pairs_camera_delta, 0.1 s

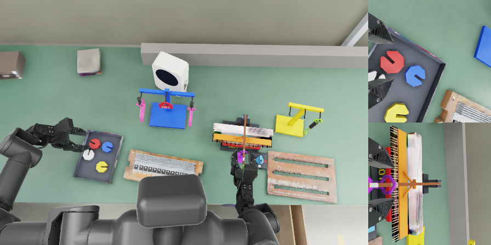R 256 133 1213, 11 -65 75, 99 13 -4, 52. L -436 82 1267, 53 16 83, 30 88 -36, 60. Camera 1278, 1 -38 -92

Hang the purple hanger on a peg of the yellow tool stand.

R: position x=-1 y=-4 z=+3 rotation rx=+0.1 ry=+0.1 rz=-0.8 grip=-42 | L: position x=+0 y=+0 z=+0 grip=+1
